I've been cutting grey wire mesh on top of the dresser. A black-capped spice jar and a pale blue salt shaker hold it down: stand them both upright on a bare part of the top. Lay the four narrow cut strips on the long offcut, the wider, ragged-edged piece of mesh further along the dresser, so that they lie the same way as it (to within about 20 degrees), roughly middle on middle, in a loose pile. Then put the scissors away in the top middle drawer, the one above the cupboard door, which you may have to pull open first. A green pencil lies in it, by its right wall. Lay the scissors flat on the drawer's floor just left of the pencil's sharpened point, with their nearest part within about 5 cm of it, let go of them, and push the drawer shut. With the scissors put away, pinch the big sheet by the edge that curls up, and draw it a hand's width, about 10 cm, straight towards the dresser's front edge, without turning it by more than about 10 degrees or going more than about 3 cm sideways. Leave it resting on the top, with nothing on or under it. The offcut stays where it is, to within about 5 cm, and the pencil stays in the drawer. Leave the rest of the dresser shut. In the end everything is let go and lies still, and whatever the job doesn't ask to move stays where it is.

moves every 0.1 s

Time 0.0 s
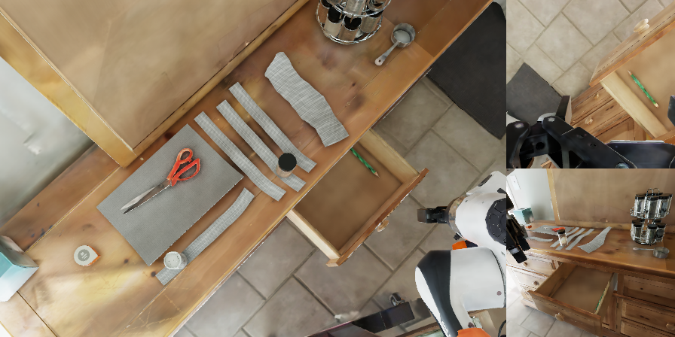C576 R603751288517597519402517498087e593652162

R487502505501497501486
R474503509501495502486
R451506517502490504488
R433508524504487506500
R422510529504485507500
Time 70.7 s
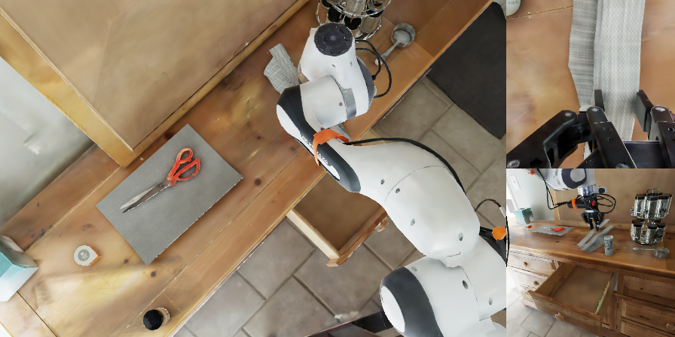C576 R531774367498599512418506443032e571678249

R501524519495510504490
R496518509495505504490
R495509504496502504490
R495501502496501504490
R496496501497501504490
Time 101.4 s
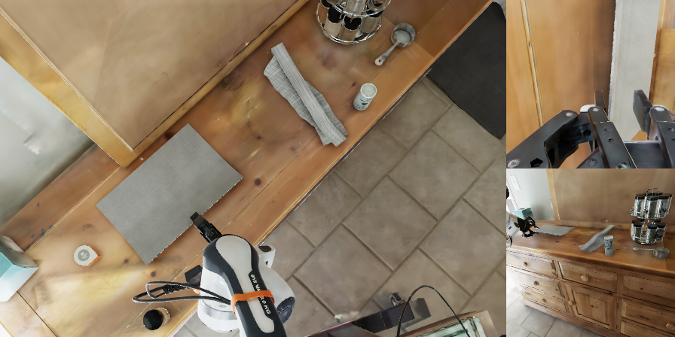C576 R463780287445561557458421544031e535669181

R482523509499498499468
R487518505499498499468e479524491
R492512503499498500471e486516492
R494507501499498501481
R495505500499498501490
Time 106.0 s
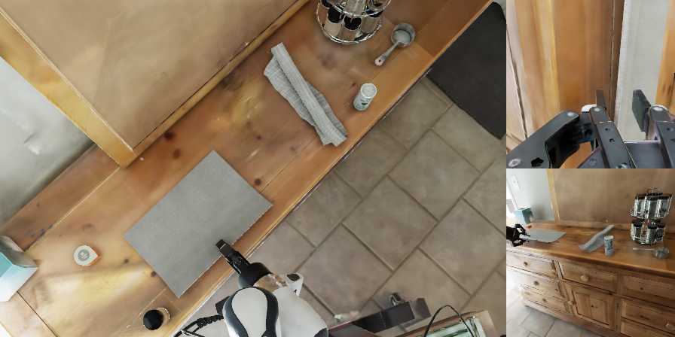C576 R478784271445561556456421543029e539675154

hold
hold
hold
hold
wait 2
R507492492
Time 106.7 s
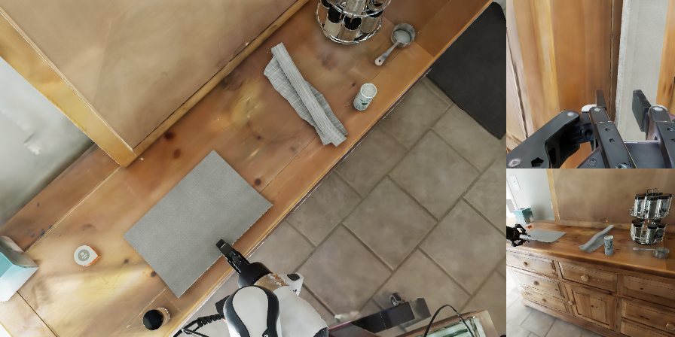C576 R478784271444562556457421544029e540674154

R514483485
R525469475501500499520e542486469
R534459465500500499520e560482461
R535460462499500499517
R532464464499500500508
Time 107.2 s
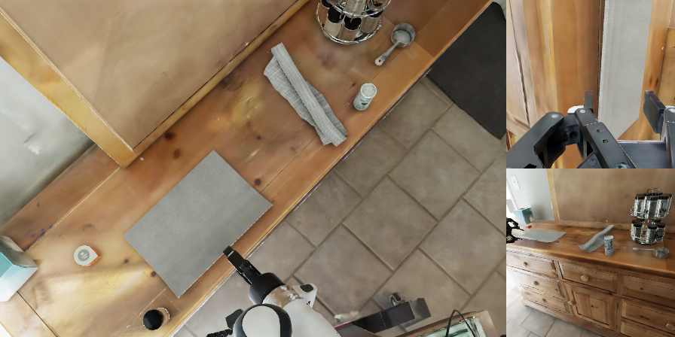C576 R485772264445561556456421542049e552669148

R522477475
R515487485
R509493493
R507495498
R505494498
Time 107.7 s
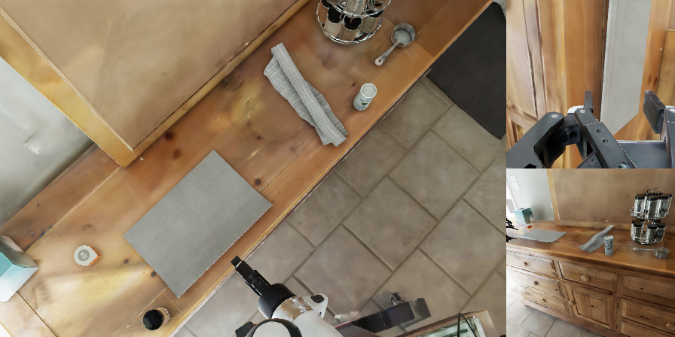C576 R489770260444562555455422542049e560666145

R504493498
R503494497
R501495497e504505490
R501497498
R501498500
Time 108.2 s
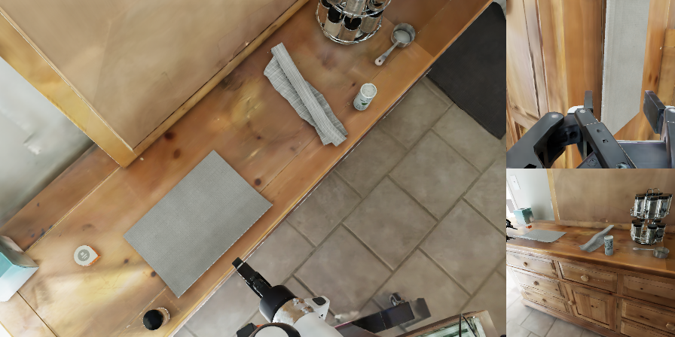C576 R490768259444562555456422544049e562666144

R501498502
R501498502
hold
hold
hold
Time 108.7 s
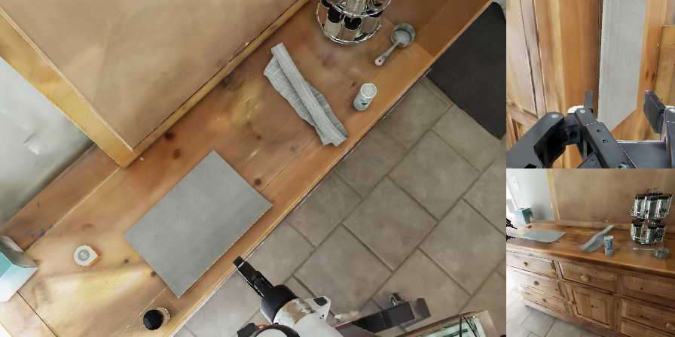C576 R490767259445561556457421543049e562667142

R499502499
R499502499
R499502499
R498502499
R499502499
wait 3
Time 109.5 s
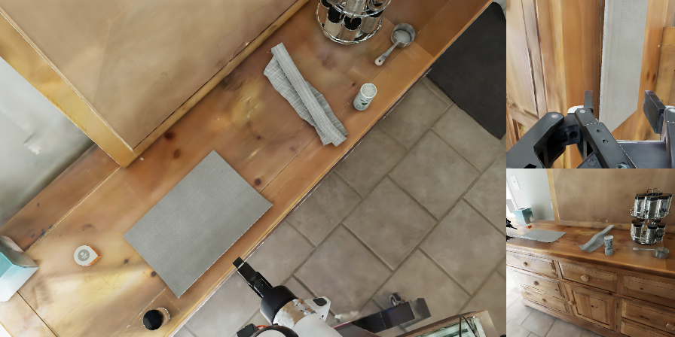C576 R490768259445562556456421543049e562667142

hold
hold
hold
hold
hold
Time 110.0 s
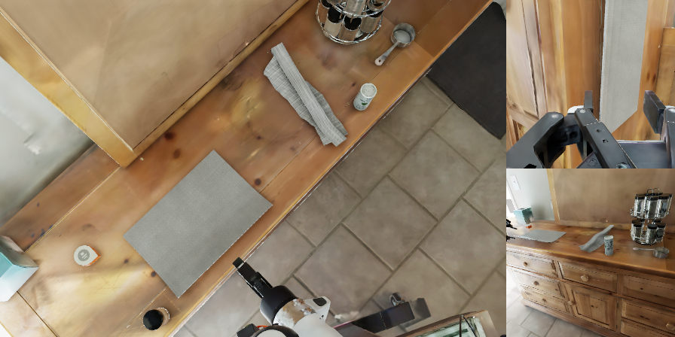C576 R490768259445562556456421543049e562667142

done
